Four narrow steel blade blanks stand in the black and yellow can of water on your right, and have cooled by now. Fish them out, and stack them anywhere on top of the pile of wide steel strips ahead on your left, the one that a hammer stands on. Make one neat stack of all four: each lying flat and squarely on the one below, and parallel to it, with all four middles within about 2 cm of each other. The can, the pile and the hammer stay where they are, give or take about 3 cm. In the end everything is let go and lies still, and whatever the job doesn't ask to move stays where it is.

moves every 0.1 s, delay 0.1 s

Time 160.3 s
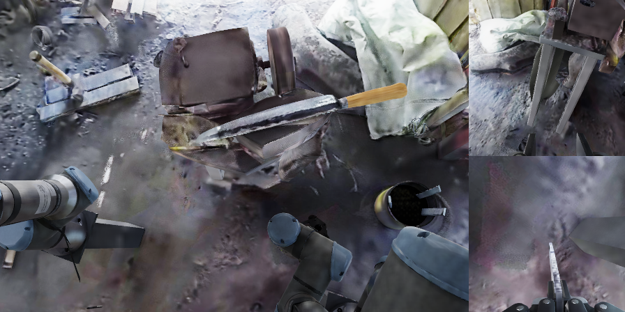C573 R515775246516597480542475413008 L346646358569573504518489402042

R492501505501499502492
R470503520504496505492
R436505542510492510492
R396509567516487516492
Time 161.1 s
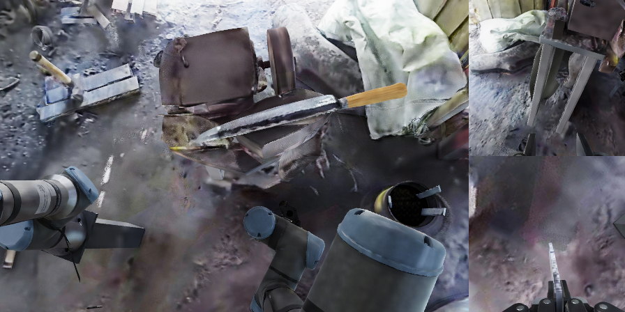C573 R489778262504600494553493416008 L346646358569573504518489402042

R406507551515489514492
R376508563520486519492
R405506547516490514492
R379507556520488519492
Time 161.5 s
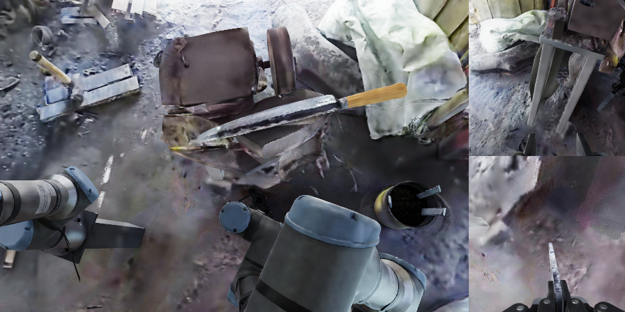C573 R463780276491599508562512422008 L346646358569573504518489402042

R363507558524487521492
R387506546520489518492
R381505545522489519492
R389505538521489519492
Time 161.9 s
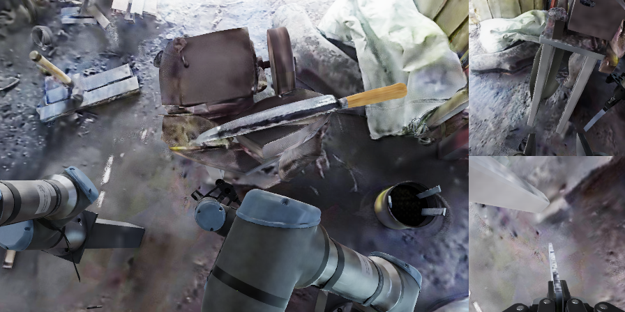C573 R434782289474594523565534433008 L346646358569573504518489402042

R398504533520491518492
R418503525516493515492
R445502517511495510492
R467501510507497506492
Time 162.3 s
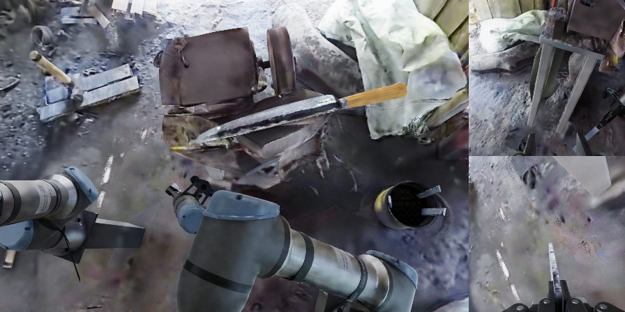C573 R410783297459584534564554445008 L346646358569573504518489402042

R483500506504498503492
R492499504
R496499503
R498498502
